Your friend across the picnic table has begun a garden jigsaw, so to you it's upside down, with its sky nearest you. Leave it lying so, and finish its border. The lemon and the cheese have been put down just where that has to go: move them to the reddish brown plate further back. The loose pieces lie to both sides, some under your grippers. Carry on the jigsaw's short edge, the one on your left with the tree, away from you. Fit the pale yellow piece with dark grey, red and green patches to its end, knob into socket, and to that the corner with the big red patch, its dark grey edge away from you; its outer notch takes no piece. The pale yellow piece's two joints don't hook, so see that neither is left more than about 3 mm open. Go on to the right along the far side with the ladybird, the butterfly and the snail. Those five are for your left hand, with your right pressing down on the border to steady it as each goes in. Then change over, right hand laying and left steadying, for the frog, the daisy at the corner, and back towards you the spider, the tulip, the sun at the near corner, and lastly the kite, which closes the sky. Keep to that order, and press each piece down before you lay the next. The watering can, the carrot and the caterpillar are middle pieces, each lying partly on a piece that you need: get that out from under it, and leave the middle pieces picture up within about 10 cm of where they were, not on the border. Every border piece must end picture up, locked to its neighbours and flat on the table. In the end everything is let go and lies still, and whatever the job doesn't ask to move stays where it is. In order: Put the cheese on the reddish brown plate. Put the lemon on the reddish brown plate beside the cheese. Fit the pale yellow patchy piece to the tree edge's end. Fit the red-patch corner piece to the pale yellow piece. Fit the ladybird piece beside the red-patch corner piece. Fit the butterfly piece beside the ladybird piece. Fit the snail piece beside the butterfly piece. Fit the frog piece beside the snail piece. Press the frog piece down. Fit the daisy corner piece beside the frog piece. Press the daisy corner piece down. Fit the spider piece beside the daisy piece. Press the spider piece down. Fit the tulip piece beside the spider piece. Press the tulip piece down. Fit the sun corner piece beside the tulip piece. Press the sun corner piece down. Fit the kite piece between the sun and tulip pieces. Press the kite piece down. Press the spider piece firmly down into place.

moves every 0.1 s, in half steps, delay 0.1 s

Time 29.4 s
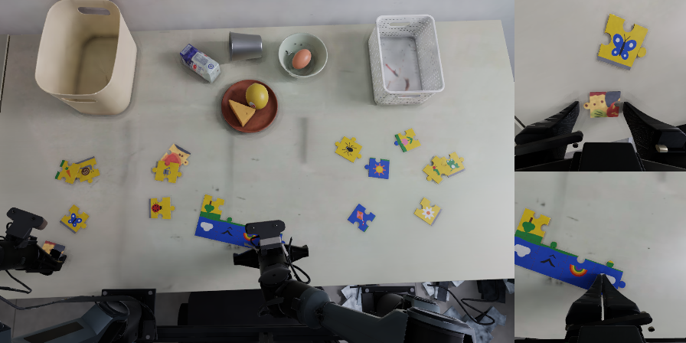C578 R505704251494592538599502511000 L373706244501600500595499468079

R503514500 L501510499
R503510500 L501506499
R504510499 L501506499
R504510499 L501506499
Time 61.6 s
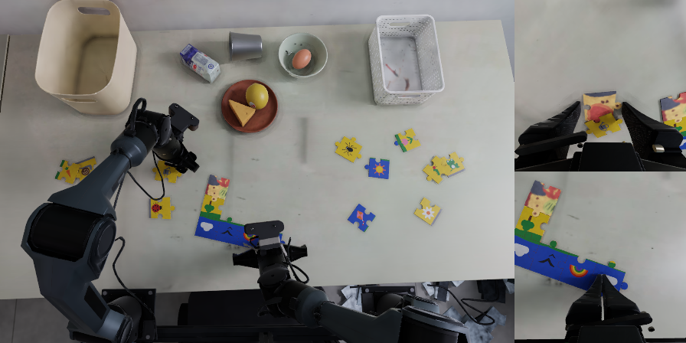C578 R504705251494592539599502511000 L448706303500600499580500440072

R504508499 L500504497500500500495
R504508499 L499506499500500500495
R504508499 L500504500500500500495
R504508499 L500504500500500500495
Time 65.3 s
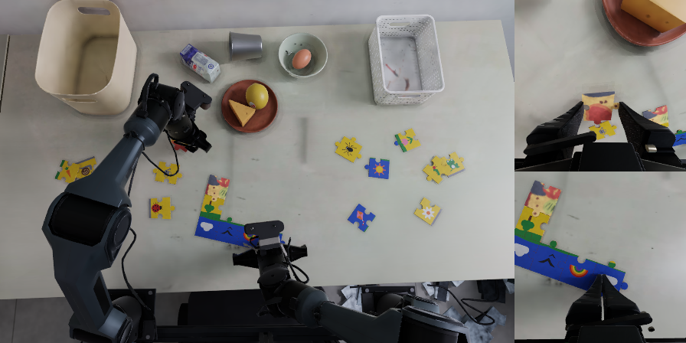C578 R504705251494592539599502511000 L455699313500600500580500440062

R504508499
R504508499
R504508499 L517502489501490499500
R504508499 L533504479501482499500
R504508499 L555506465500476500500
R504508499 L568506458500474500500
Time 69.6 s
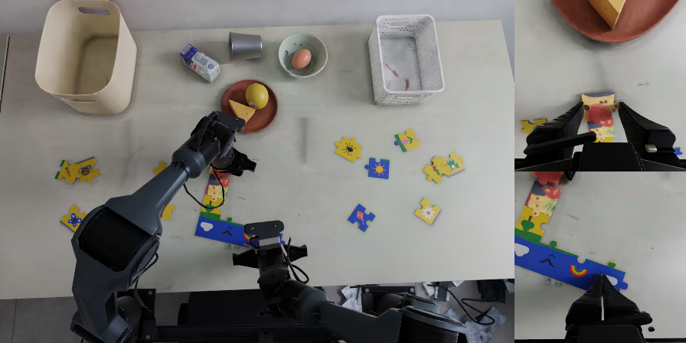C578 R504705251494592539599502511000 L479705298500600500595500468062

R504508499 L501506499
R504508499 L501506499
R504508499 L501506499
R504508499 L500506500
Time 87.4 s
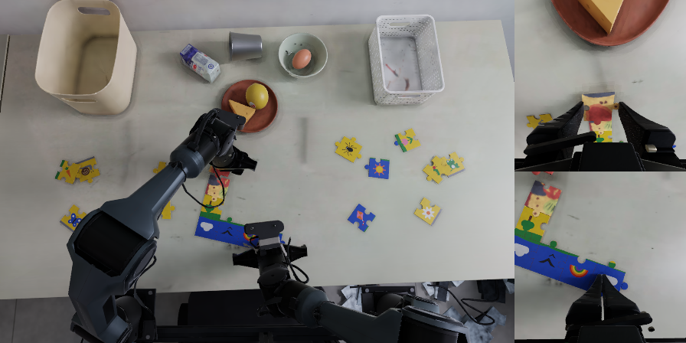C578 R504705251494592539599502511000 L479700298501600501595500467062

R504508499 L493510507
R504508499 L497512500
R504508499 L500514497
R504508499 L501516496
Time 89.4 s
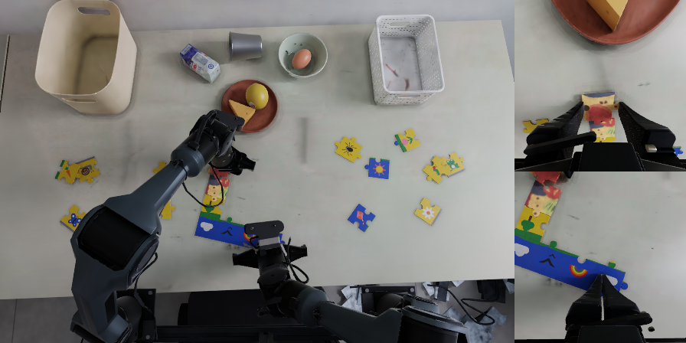C578 R504705251494592539599502511000 L478704298500600500594500467062

R506508497
R504508499
R504508499
R506508500
R506508500
R504508499 L503500500
R504508499 L504502499
R504508499 L504502499
R504508499 L504504499500498500500
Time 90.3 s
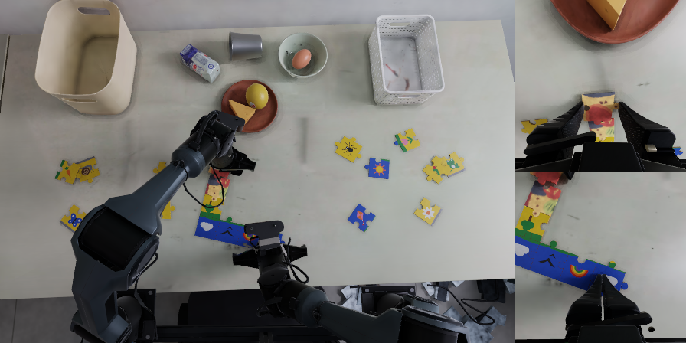C578 R504705251494592539599502511000 L479704298500600500595500467062

R504508499 L503504497
R504508499 L503506497
R504508499 L503506497
R504508499 L501506499
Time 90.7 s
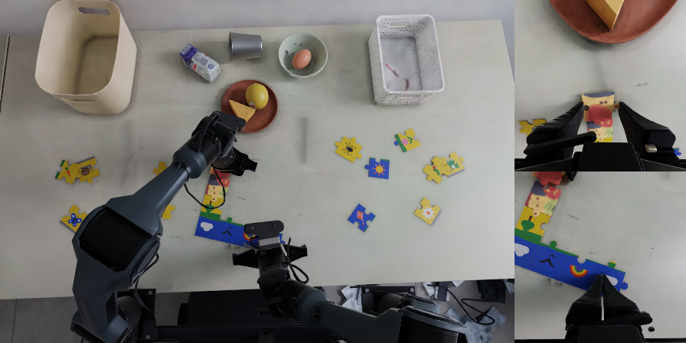C578 R504705251494592539599502511000 L479705298500600500595500468062

R506508500 L501506499
R504508499 L501506499
R504508499 L500506500
R504508499 L499506499
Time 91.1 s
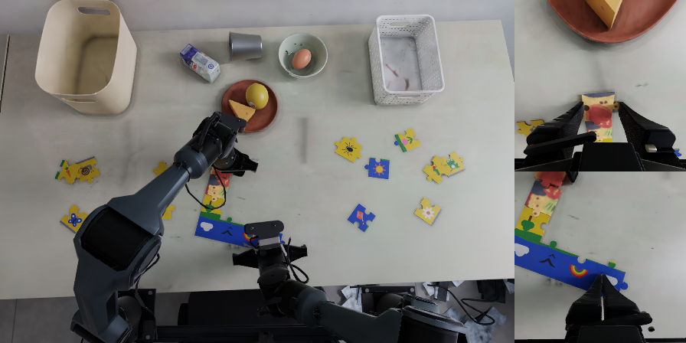C578 R504705251494592539599502511000 L480705298500600500595500468062

R504508499 L499508499
R504508499 L499508499
R506508500 L499508499
R506508500 L500506500
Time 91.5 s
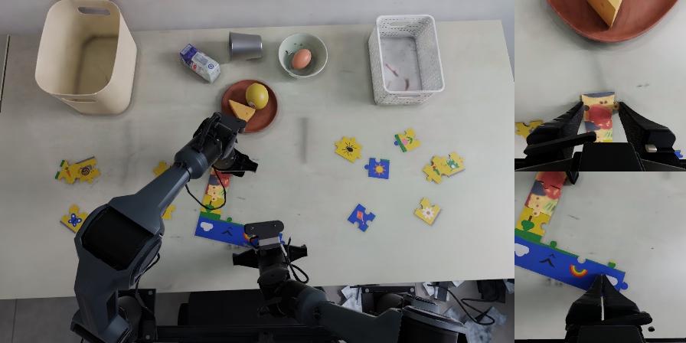C578 R504705251494592539599502511000 L480706298500600500595500468062

R504508499
R506508497
R504508499
R504508499
R506508500
R504508499
R504508499
R504508499
R504508499
R504508499
R504508499
R504508499 L499500499
R506508500
R506508500 L499498499
R504508499 L499498496
R506508497 L499500496
R506508497 L499500496
R504508499 L499498496
R506508500 L499498496
R506508500 L499498496
R504508499 L499500496
R506508497 L499500496
R506508497 L499500496
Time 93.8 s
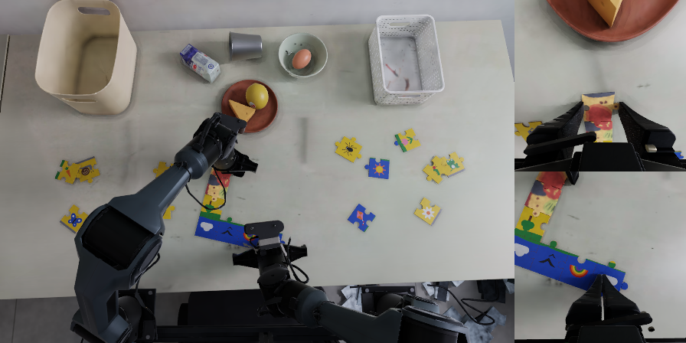C578 R504705251494592539599502511000 L480706298500600500595500468062

R506508500 L499500496
R506508500 L499500496
R506508500 L499500496
R506508497
R506508497
R504508499
R506508500
R506508500 L500500500500500500490
R504508499
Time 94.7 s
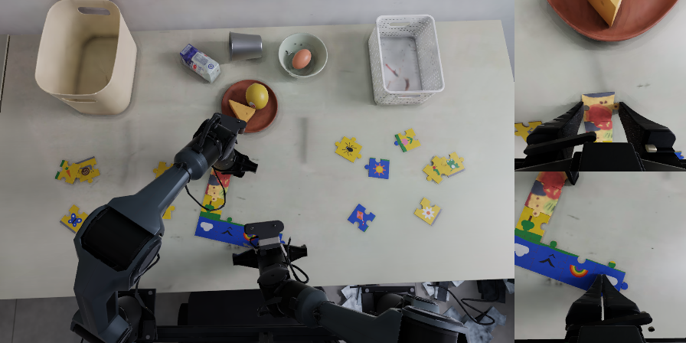C578 R504705251494592539599502511000 L480706298500600501595500468062

R506508497 L500500500500500500511
R506508497 L500498500500500500511
R504508499 L500498500500500500507
R506508500
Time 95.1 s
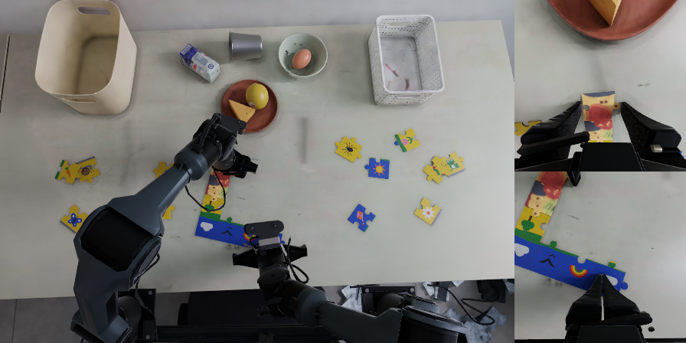C578 R504705251494592539599502511000 L479706297500600501595500468071

R506508500
R504508499
R506508497 L500478500
R506508497 L500458500
R504508499 L492462497
R506508500 L486468497
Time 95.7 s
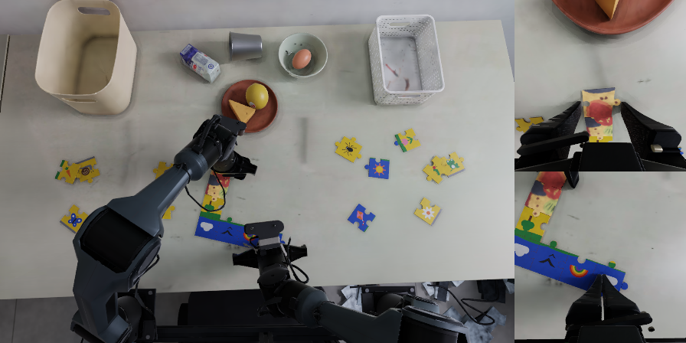C578 R504705251494592539599502511000 L479705296499600498595500468071

R506508500 L489484503506498497460
R504508499 L493498507503498497460
R506508497 L497504511504500496461
R506508497 L501508516506500497480
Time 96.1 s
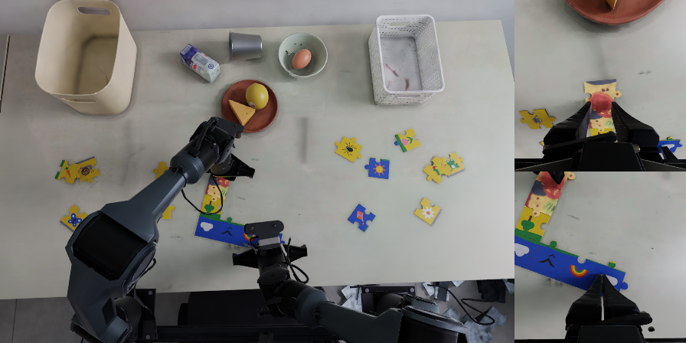C578 R504705251494592539599502511000 L477703293498600497595501468037

R506508500 L500506514506500497493
R506508500 L500502514
R504508499 L500498514
R506508497 L500496514
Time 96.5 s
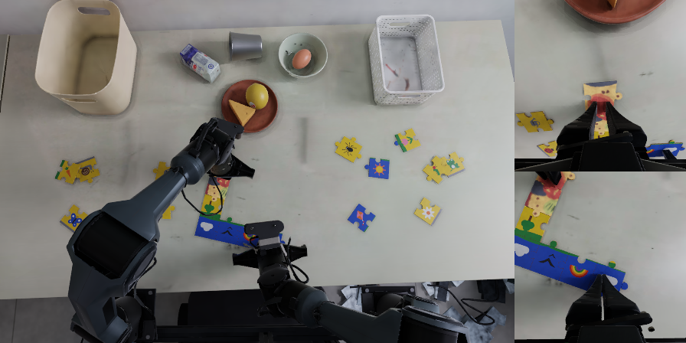C578 R504705251494592539599502511000 L478705294499600498595500468017

R504508499 L500496511
R506508500 L501496513
R506508500 L500502511
R504508499 L499508510
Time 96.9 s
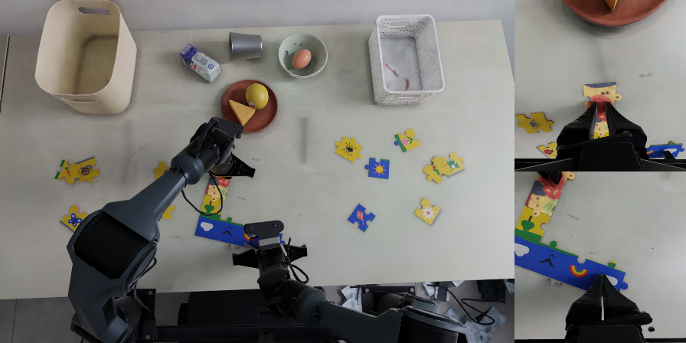C578 R504705251494592539599502511000 L478705294499600499595500468017

R506508497 L499512504
R504508499 L497516500
R504508499 L496512499
R507508499 L496512499
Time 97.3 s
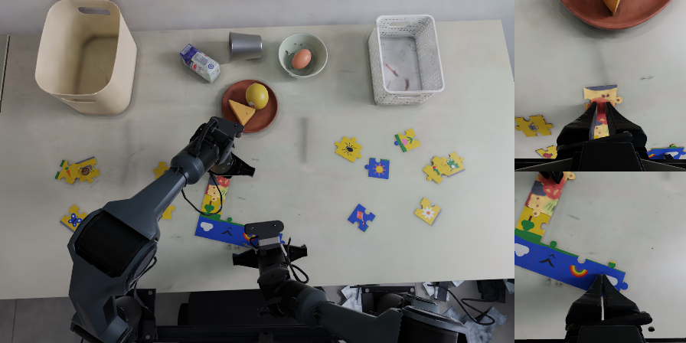C578 R504705251494592539599502511000 L478706295500600500595500468017

R504508499 L496512499
R504508499 L496510499
R504508499 L496512499
R504508499 L496512499
R506508500 L496510499
R504508499 L497510500
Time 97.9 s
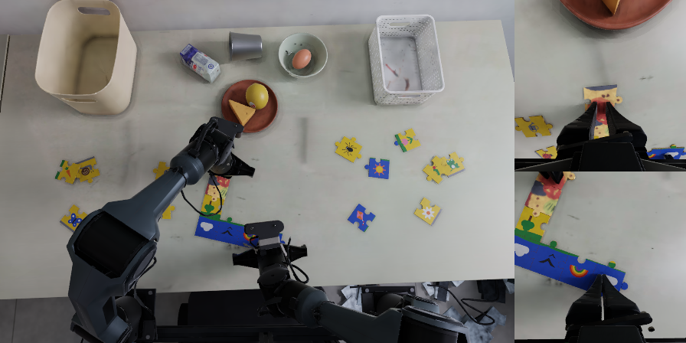C578 R504705251494592539599502511000 L478706295500600501595500468017

R504508499 L497510500
R504508499 L497510500
R504508499 L497510500
R504508499 L496510499
R504508499 L497510500
R504508499 L497510500
R504508499 L496484499
R504508499 L496458499
R506508500 L496460499
R506508500 L499460499
R504508499 L503466503501500499540
R506508497 L504472504501500499540
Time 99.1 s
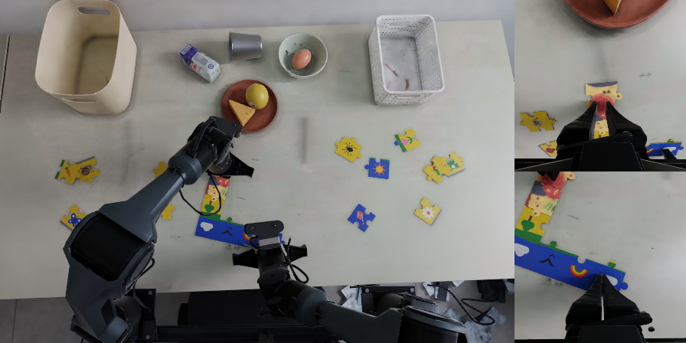C578 R504705251494592539599502511000 L477704294500600500595500468025

R506508497 L503474506501500499533
R504508499 L503476506501500499514
R506508500 L503476506
R506508500 L503478506
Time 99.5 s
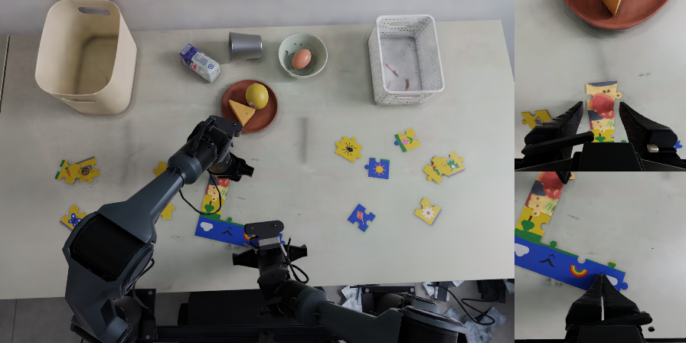C578 R504705251494592539599502511000 L477703294500600499595500468065

R504508499 L503482503
R506508497 L501488501
R504508499 L500494500
R504508499
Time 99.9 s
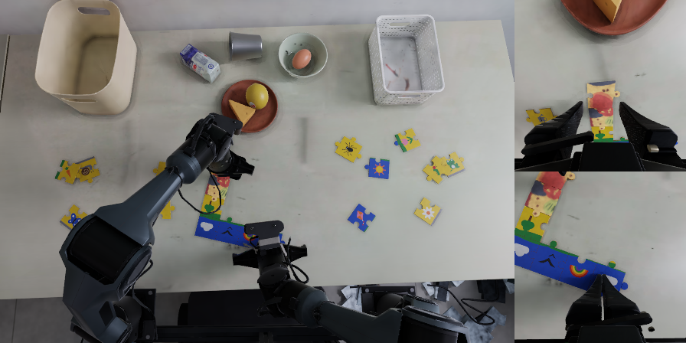C578 R504705251494592539599502511000 L478700295500600500595500468065

R506508500
R506508500
R506508497
R506508497
R506508497
R506508500 L479496487500490500514
R506508500 L458494472500482500514
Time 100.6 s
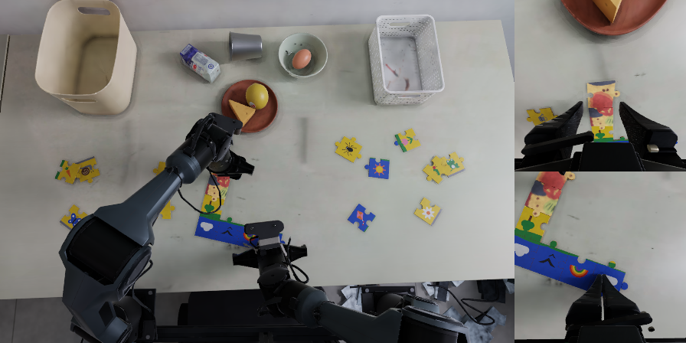C578 R504705251494592539599502511000 L477700295500600500595500468069

R504508499 L438498460500476500506
R506508497 L431504456500476500500
R506508497 L432506457501478499500
R504508499 L432508457501480499500
